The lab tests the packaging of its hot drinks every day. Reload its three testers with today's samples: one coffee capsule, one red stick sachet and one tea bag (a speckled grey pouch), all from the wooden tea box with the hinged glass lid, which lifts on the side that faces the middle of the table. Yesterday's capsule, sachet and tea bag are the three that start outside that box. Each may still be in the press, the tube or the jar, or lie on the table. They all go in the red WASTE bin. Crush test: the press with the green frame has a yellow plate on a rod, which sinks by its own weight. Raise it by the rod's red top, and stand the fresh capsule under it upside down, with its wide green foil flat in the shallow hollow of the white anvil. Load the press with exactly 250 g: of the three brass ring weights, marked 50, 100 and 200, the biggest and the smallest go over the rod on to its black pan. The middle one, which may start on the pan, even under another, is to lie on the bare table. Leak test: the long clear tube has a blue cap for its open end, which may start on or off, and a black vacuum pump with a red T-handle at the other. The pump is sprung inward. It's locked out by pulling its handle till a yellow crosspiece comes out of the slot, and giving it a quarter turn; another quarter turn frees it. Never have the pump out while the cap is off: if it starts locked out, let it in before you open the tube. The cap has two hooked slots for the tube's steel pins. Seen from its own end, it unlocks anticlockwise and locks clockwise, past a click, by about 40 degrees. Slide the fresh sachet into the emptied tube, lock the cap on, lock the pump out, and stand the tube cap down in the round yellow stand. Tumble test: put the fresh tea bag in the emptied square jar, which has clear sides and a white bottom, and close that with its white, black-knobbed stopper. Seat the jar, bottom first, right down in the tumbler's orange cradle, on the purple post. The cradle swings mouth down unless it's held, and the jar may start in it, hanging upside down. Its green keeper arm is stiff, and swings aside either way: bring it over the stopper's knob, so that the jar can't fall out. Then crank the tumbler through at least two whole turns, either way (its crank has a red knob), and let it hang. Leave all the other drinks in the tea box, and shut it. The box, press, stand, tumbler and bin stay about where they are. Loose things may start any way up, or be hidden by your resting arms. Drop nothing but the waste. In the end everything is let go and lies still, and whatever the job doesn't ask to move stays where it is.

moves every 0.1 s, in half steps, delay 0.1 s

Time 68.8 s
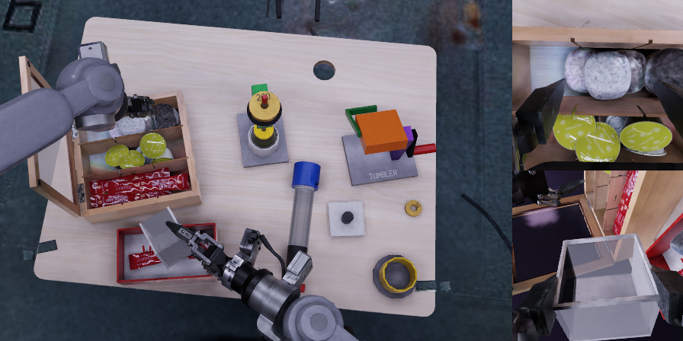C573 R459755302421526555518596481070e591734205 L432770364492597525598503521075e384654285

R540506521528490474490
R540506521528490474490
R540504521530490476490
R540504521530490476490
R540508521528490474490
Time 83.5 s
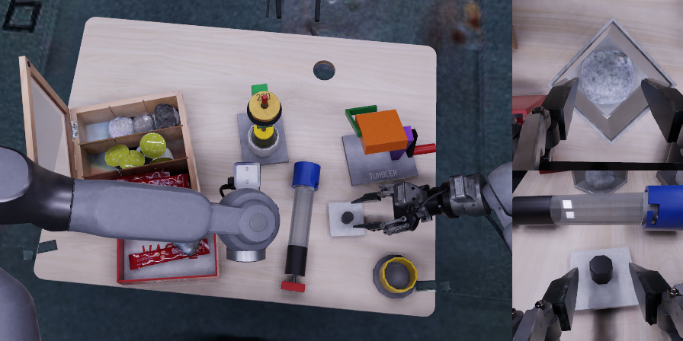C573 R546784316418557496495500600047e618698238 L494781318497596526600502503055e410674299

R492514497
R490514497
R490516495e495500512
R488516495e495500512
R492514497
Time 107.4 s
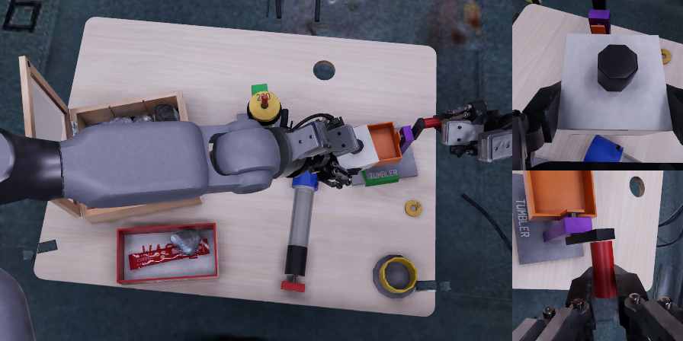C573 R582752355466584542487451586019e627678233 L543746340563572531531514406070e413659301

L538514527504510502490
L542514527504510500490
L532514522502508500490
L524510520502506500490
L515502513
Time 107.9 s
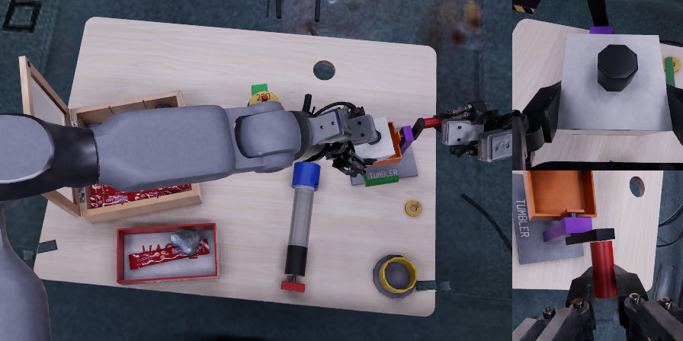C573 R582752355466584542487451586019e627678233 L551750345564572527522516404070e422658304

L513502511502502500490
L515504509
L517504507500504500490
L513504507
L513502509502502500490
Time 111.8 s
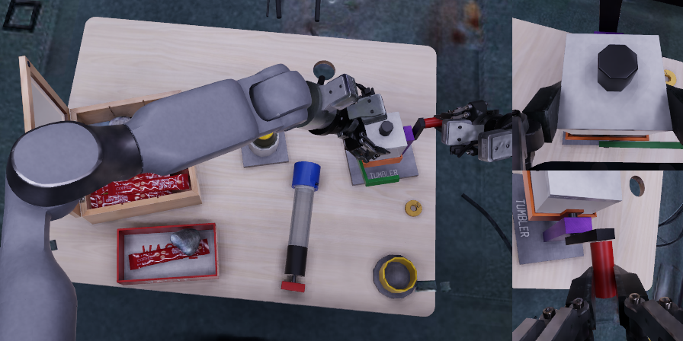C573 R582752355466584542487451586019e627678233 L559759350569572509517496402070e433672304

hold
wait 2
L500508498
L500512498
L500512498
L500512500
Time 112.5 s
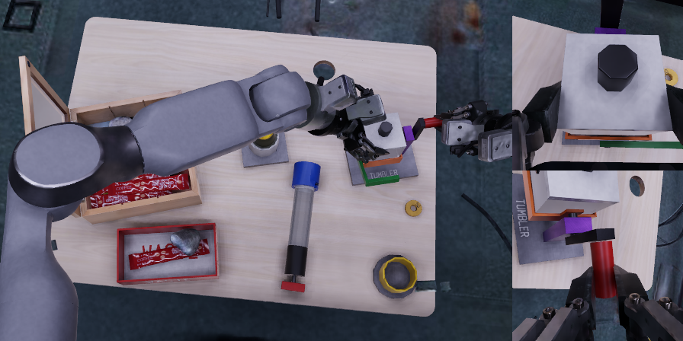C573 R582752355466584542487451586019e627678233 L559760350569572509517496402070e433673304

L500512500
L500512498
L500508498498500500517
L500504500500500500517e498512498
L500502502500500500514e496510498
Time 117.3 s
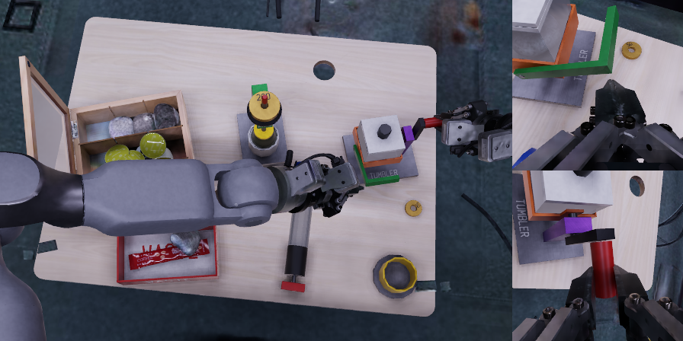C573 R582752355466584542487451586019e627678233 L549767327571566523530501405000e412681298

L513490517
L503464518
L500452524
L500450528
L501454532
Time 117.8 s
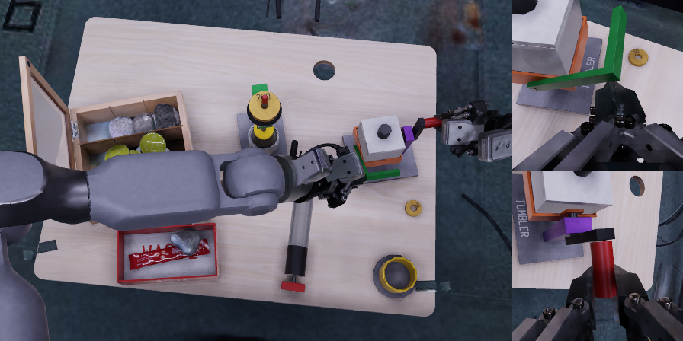C573 R582752355466584542487451586019e627678233 L551763331571567523531500405000e413681299

L501456536
L499462542
L496464546
L494470549
L494476551
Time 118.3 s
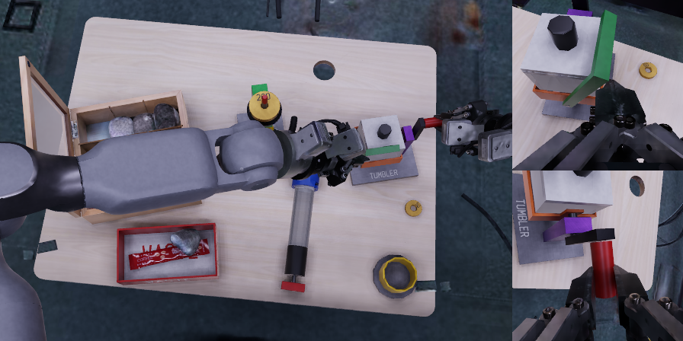C573 R582752355466584542487451586019e627678233 L550755339571566523530500405000e413676300

L494482551
L496486548
L486480523
L478470500
L477468486
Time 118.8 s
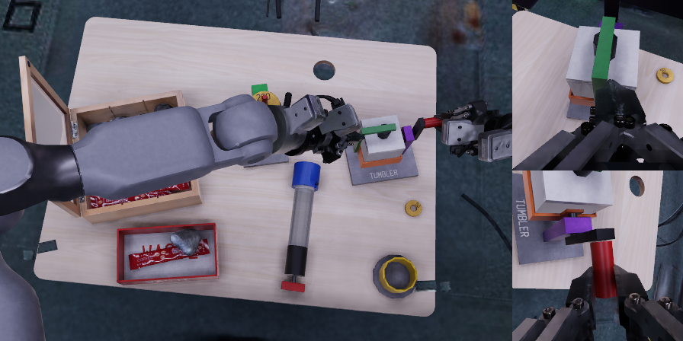C573 R582752355466584542487451586019e627678233 L547751347571566523531501405000e412673300

L482470481
L491482489
L500492496
L502496500
L502496500
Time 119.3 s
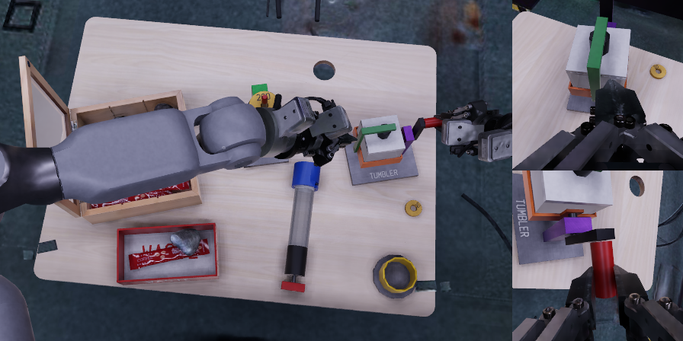C573 R582752355466584542487451586019e627678233 L543747344571566523531501405000e408671299

L502496500
L502496502
L502496502
L502496502
L502496502
L502496502
L502496502
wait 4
R499500512 L484486495
R498502524 L469472490
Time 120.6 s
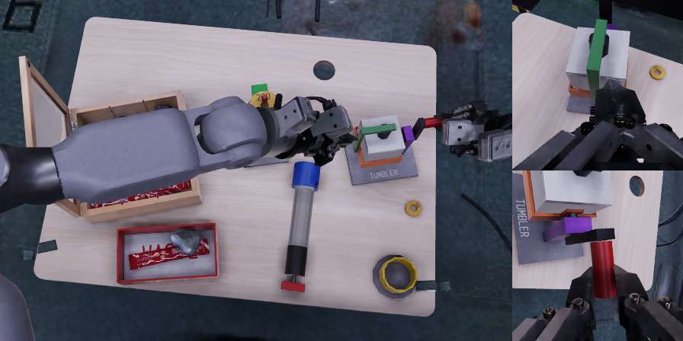C573 R582752355466584542487451586019e627678234 L543746344571566523531501405000e407670298

R497508534 L456456498500496500540
R495514539 L452450500500496500540
R497514532 L460456503502498500540
R498518528 L461456511500496502540e475454488
R496522526 L459454519498492504533e479446490
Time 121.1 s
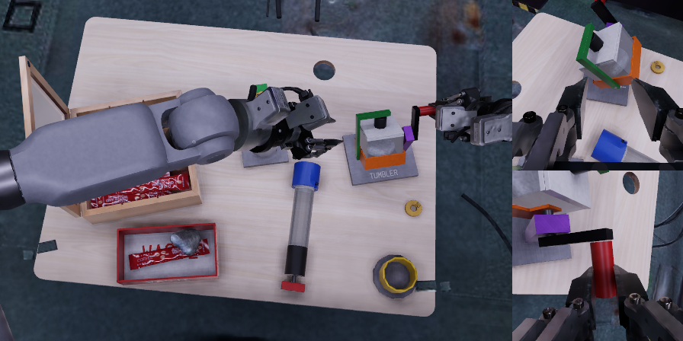C573 R581755362466584542487451586019e624681240 L532736345570567526534501406045e397664294

R498524526 L456452528500492506521
R498526520 L452460524498492504508
R499528516 L448460524498492504500
R499526514 L450464526498492504500e478452482
R499526510 L445482520498492504500e478456480
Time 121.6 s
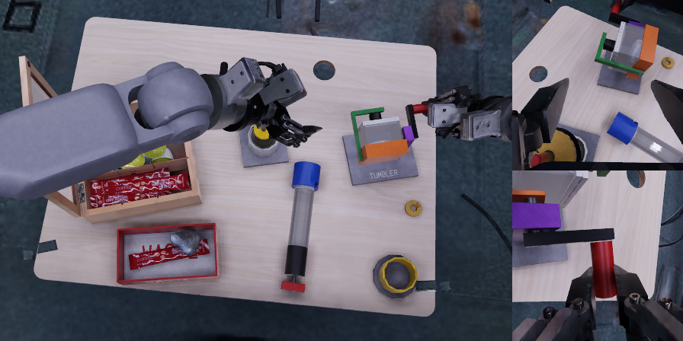C573 R580764366466584541486452587019e621684245 L521726351565570529540500409071e391655291

R500528506 L431504520500490506500
R500522506 L435514513498490504500
R500520500 L444524506498492504500
R502518496 L440534505498492504500e478484480
R502514494 L448534502498494504500e485478483
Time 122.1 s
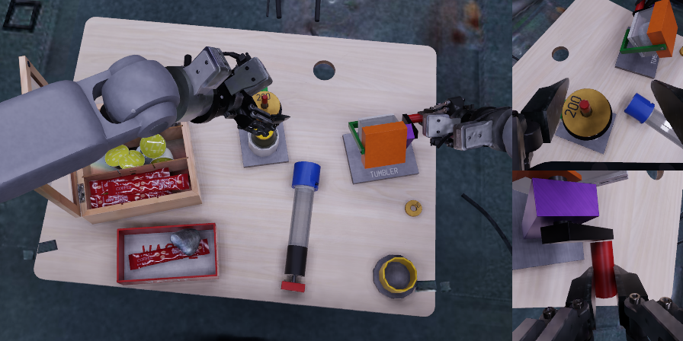C573 R581773364466585541486453587019e620687244 L506727355560572534548501412071e385650285

R501514484 L458528501498494504500
R502518474 L466522501
R505518457e513506461 L478514500
R506516451e517502457 L490508499e504480500
R506504447 Le510472503
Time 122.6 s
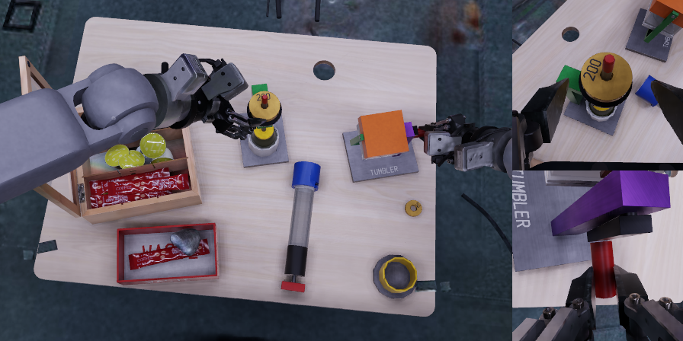C573 R582777358466584543486451586019e623687238 L497732355558574535551501414071e382648282

R505498443
R506486445
R504480450
R504470455 Le510480503
R503462464 Le510476503
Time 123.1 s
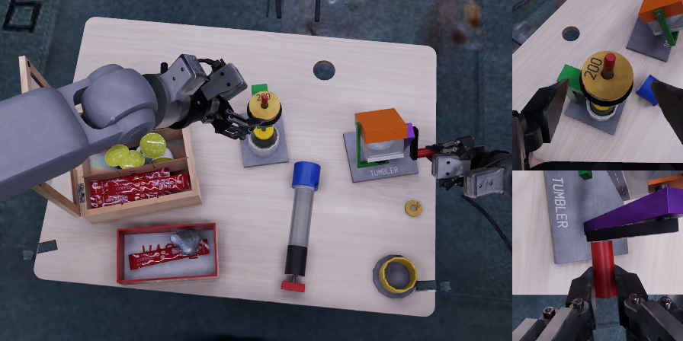C573 R584773346466584543487451586019e628682228 L497732355558574535551501414071e383644283

R500450478
R497442492
R497436508
R494434521
R491434535 Le510482503
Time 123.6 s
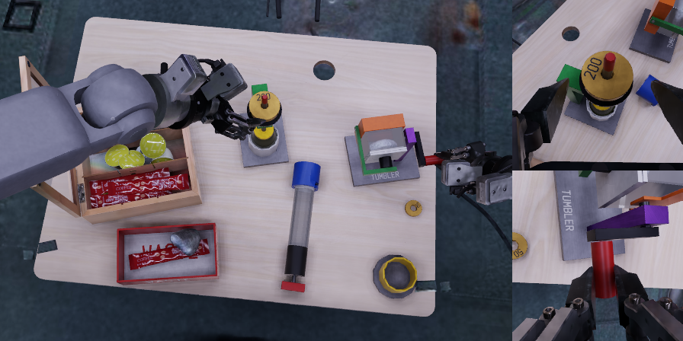C573 R585764340466585540486454587019e630677223 L497732356558574535551501414071e384641283

R490434549 Le510480503
R487442561506502502490
R485448567506502502490
R484462572506500504490e482530546
R484472572506500504490e478532548
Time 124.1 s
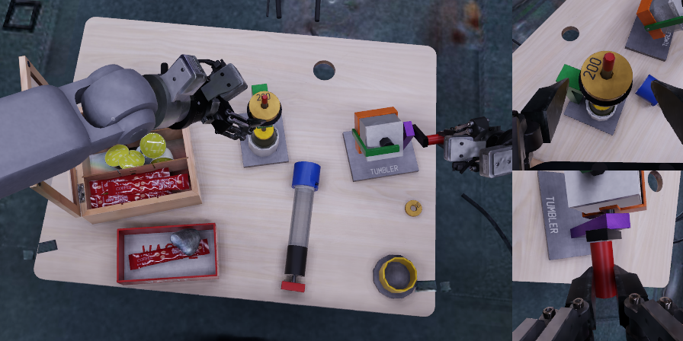C573 R584755349467586540486454588019e628679230 L497732355558574535551501414071e385639283

R485492565
R487510557 Le508486503
R490530545 Le510484503
R491542537
R494554523
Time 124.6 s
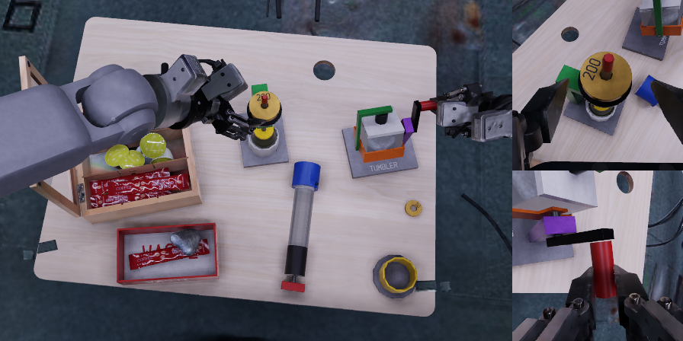C573 R581754365466583544487450586019e623685241 L497732355558574535551501414071e386637283

R493558513
R494556504
R494550502
R496544494
R497540488
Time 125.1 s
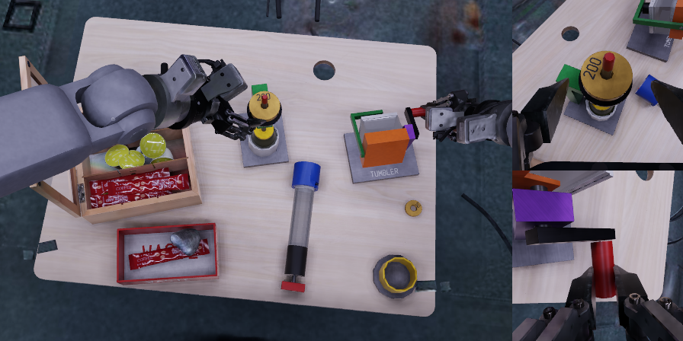C573 R581769366467585541486453587019e619689244 L497732355558574535551501414071e386637283

R498530480
R500526472 Le506490502
R501518464 Le508490501
R502518454
R504510448
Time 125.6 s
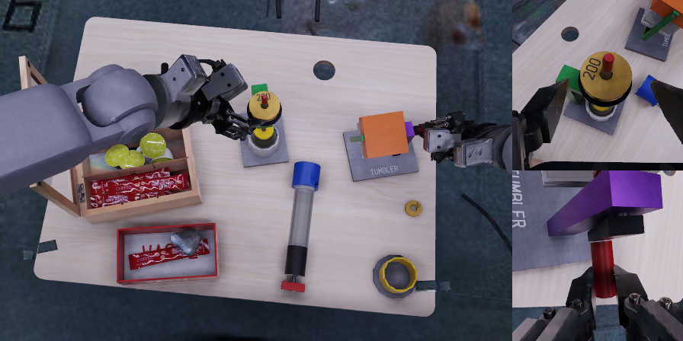C573 R582777359466584542486451586019e622690238 L497732355558574535551501414071e387635283

R503502444e518492452
R504492446e518488452
R504484446
R502474452
R503466458
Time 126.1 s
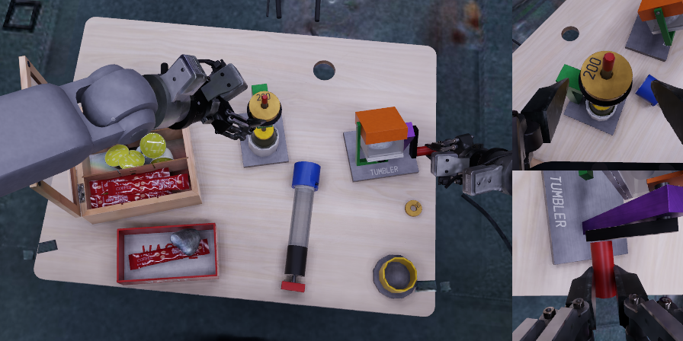C573 R584774347466584543487451586019e626686228 L497732355558574535551501414071e387635283

R502456472
R501446484
R498444500
R495446510
R495452516
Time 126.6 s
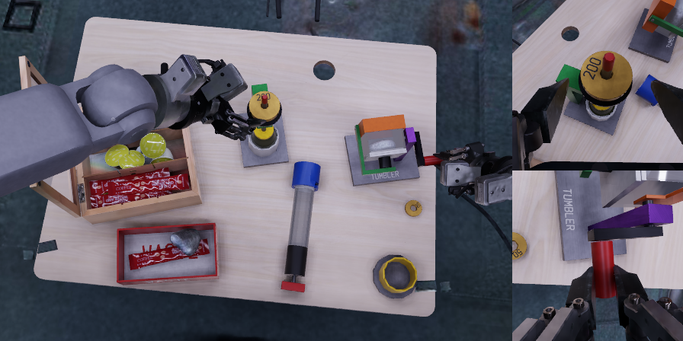C573 R585765341467585540487453587019e629680222 L497732355558574535551501414071e387635283

R495462516
R494466521
R494466525
R494466527
R492468527506500502490
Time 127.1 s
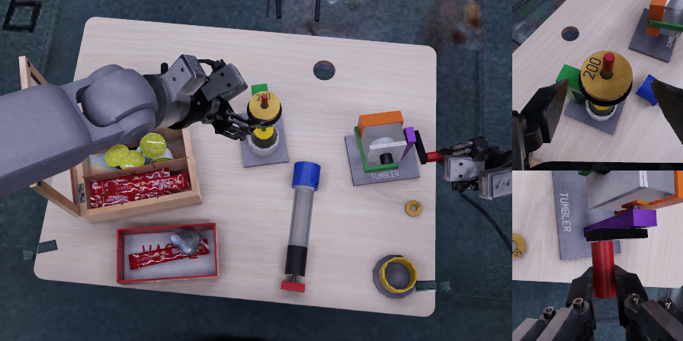C573 R585761341467586540486454588019e629680223 L497732355558574535551501414071e387635283

R492468527506500502490 Le506492502
R492468525506502502490 Le506492502
R492468525506502502490
R492470523506500504490
R492474521506500504490
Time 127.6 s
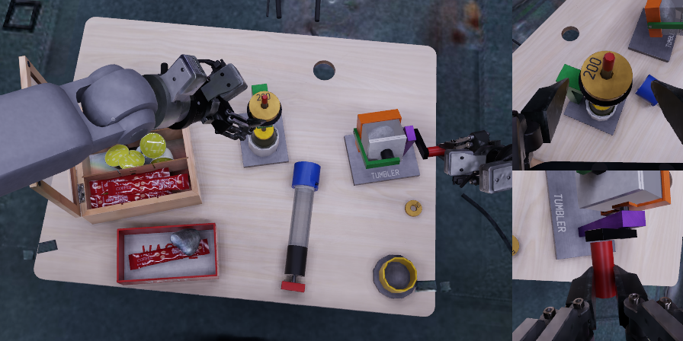C573 R585759343467586540486454588019e629680224 L497732355558574535551501414071e388634283

R491478517
R491480517
R491480517
R491480517
R491480517
R491480517
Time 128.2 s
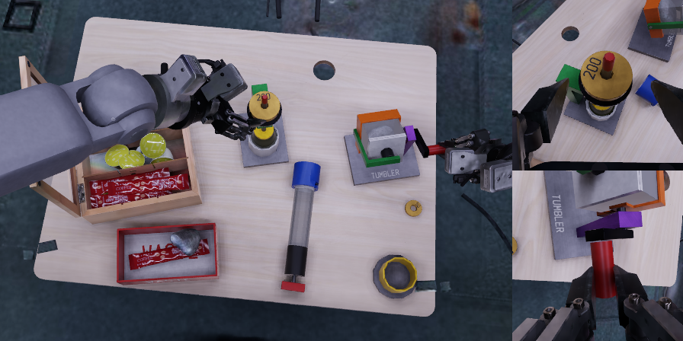C573 R585758344467585541486453587018e629680224 L497732355558574535551501414071e388634283

R493484513
R495492506
R496498502
R496498500
R496498500
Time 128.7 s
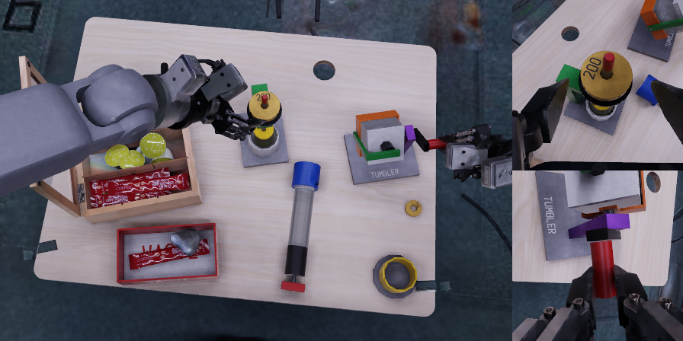C573 R584756346467584542487451586018e629680225 L497732355558574535551501414071e388634283

R496498500
R496498500
R496498500
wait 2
R493488519
R493478535
R490478551
R492488553
R492502553
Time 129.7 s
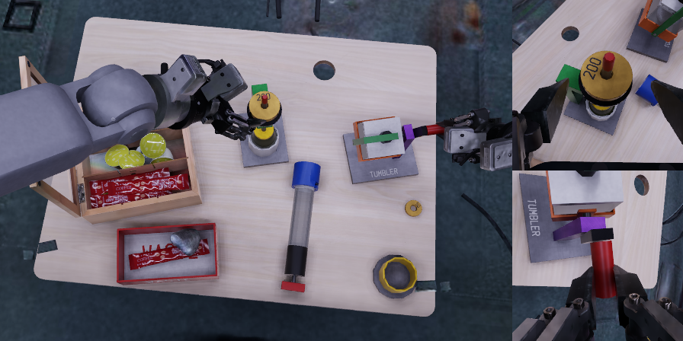C573 R583752353466584542487451586018e627682230 L497732355558574535551501414071e388634283

R494512551
R494524545
R493532541
R497540532
R496546524
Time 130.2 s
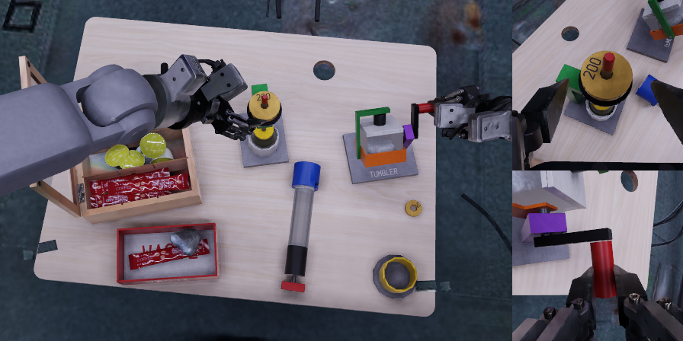C573 R581757364466584543487451586018e622688241 L497732355558574535551501414071e388634283

R499552512
R500554504
R503554492
R505554484
R506550473e501520482
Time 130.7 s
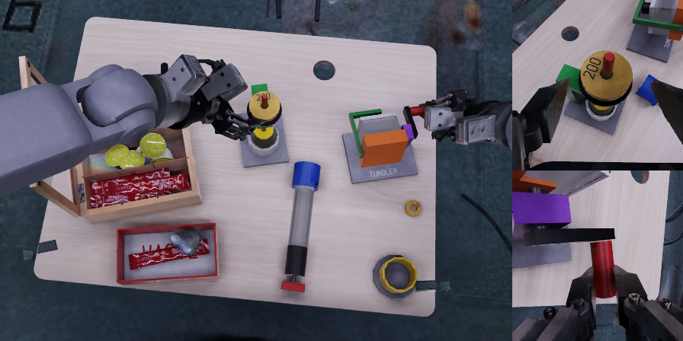C573 R580768366466584543487451586018e619692243 L497732355558574535551501414071e388634283

R507542467e502516476
R506526475
R508520475
R508516473
R508516471
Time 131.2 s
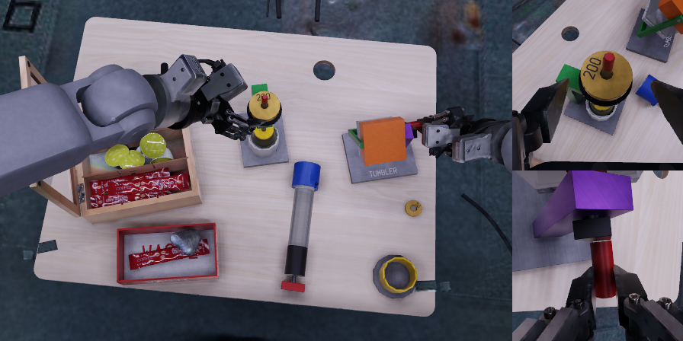C573 R581775361466584543487451586018e620694239 L497732355558574535551501414071e388634283

R506512477
R507510481
R507508481
R507508481
R507508481
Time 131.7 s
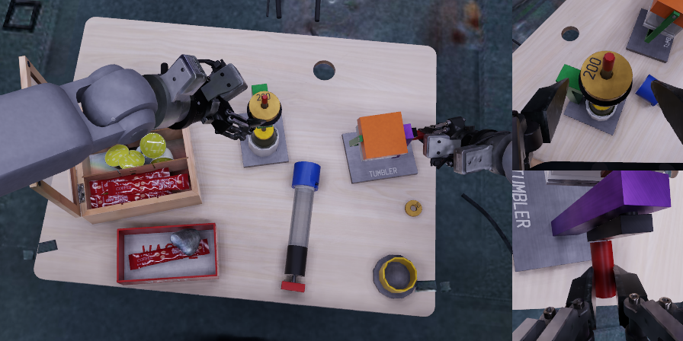C573 R582777357466584543487451586018e621693236 L497732355558574535551501414071e388634283

R507506481
R505506486
R505506492498500498523
R505506494498500498523
R505506494498500498520
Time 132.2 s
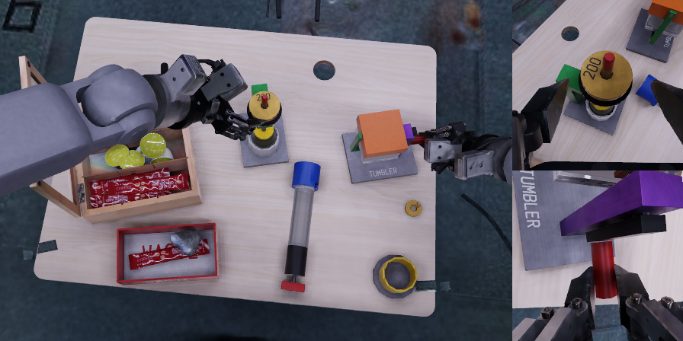C573 R582777355466584543487451586026e622693234 L497732355558574535551501414071e388634283

R506504496498500498508
R508504495
R508504497
R510504497
R510504497
R510504497
R510504495
R508504497
R506502498
R506502498
R506502498
R506502498
R506502498
R504502498
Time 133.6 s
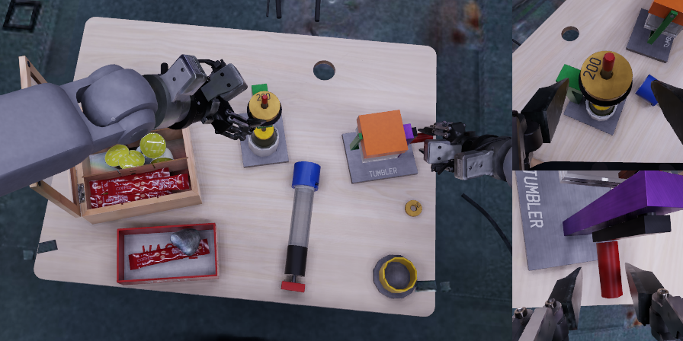C573 R582777355466584542487452587040e622693234 L497732355558574535551501414071e388634284

hold
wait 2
L508514505500498502500
L513524509
L511518507
L505516510
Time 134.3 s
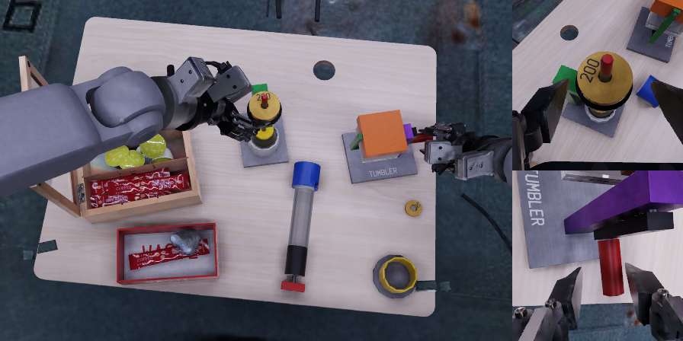C573 R582777354466584542487452587040e622693234 L499735356557574535551502414071e390635286

L507516509
L506518505
L502510506
L502508506
L505510508
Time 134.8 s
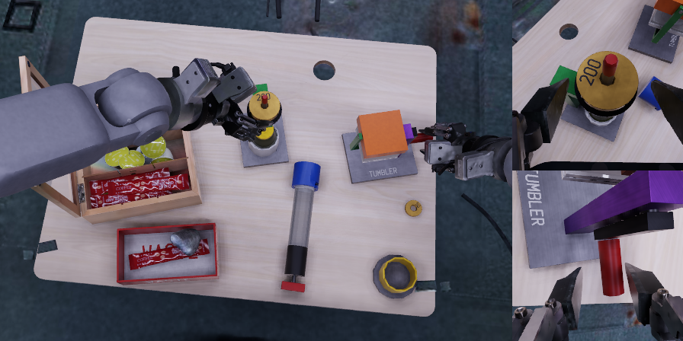C573 R582777354466584542487452587040e622693234 L500738357557574535551501414071e392637288

L504512506
L504510506
L502508506
L500504504500500500460e498512502
L498502504500500500460e496512500
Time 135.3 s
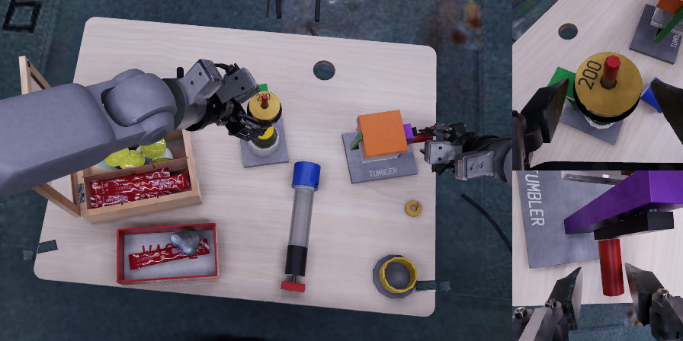C573 R582777354466584542487452587040e622693234 L502741358557574535551501414066e393638289

L498500504500500500460
L500502500500500500460
L498502500500500500460
L498500500500500500460
hold
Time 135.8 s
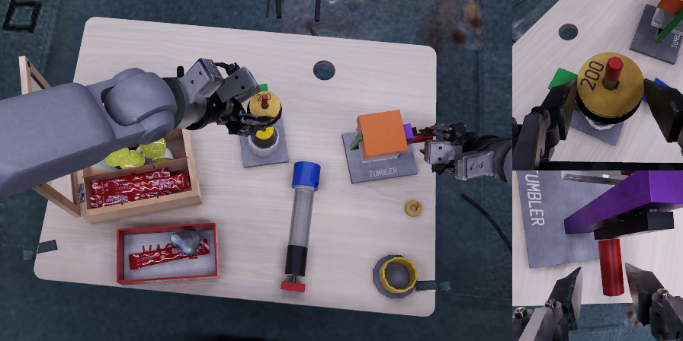C573 R582777354466584542487452587040e623692234 L502741358557574535551501414056e393639289

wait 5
R507480491 L500482502
R516460481 L500462502
R513440481500502502520 L502446502
R503432484498506504520 L502442502
R482428495497510508515 L500448502
R468428507497512510505 L500454502
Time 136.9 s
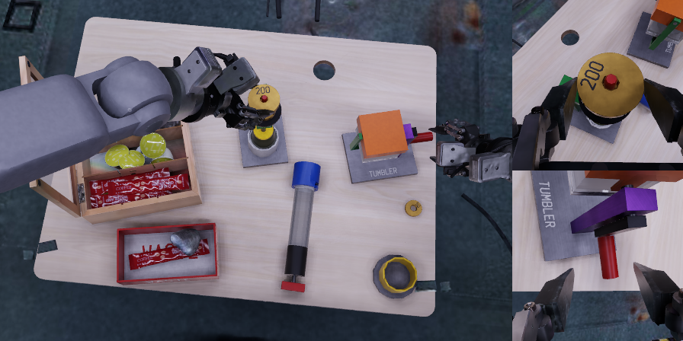C573 R584767349466585541491454588057e626687230 L501732358557575535551501414056e391635286

R463432509497510512500 L500462502
R463432509495512512500 L486468495
R465432511495514510500 L471474486
R457428512497512512500 L461478483
R469454509499506508500 L479486488
